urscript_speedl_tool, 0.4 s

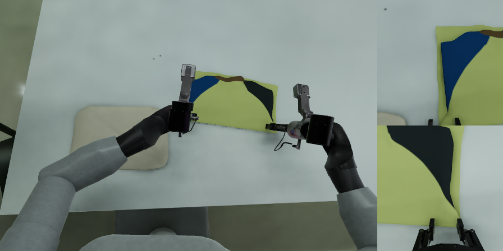R 399 837 305, -6 93 36, 99 10 -11, 38. L 64 837 343, 12 91 41, 99 -8 -11, 38. Camera 873, 9 94 34, 100 -9 0

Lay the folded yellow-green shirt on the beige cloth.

speedl(in_tool([0.001, 0.010, 0.006, -0.01, 0.00, -0.01]), a=5) # right
rq_move(115) # right
speedl(in_tool([0.003, 0.005, 0.011, 0.00, 0.00, 0.00]), a=5) # left
rq_move(115) # left
